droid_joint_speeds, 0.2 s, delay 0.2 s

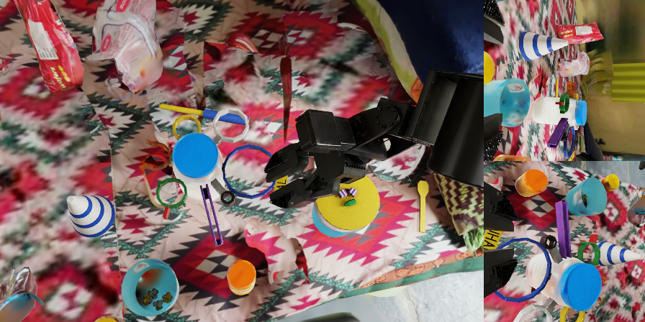R joints -47 -66 62 -126 -36 37 40, 357 -98 162, 3 65 -76, 100 -5 0, 21. L joints -22 75 -118 -113 3 -49 77, 174 224 134, 93 -30 -23, -31 -95 -3, 82. Camera 158 6 865, 34 -8 -94, -23 -97 0

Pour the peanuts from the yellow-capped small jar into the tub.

[0.00, -0.01, 0.00, 0.00, -0.01, -0.01, 0.01, 0.73, 0.13, -0.25, 0.06, 0.26, -0.10, -0.04, 0.35, 0.00]
